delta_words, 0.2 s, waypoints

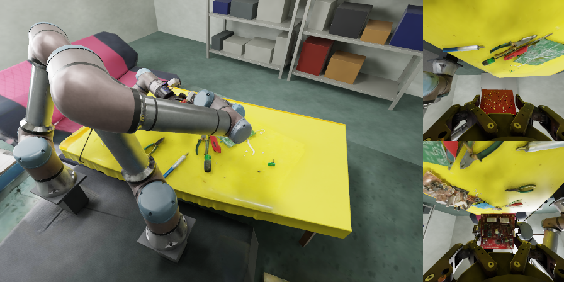R -126 584 835, -71 31 63, -66 0 -75, 82. L -121 621 830, 72 29 -63, 66 1 75, 88. Camera 823, 0 69 72, 100 0 0

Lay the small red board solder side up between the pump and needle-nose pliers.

R left 1 up 1 tipaway 0 close 40 L right 4 up 2 near 4 cw 1 close 4
